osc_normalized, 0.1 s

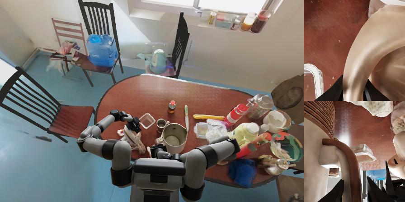R 222 11 149, 64 20 -74, -28 96 2, 24. L 351 156 83, -28 -37 -89, -62 77 -13, 21. Camera -95 16 1287, 51 3 -86, 6 -100 -1

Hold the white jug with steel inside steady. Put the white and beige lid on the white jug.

[0.000, 0.000, 0.000, 0.000, 0.000, 0.000, 0.57, -0.006, 0.001, 0.043, -0.046, -0.035, -0.003, 1.00]
